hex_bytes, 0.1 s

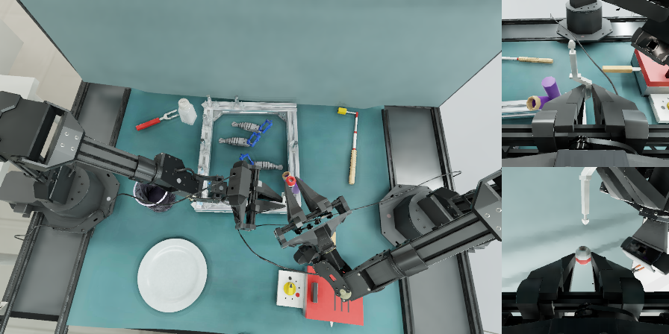R 89 549 174, -42 0 91, -91 -1 -42, 19. L 73 658 163, 95 30 -9, -10 0 -100, 6. Camera 802, 1 93 36, 100 -1 0

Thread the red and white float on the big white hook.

8007FC7FB800800800F337F9813805800800800FFF
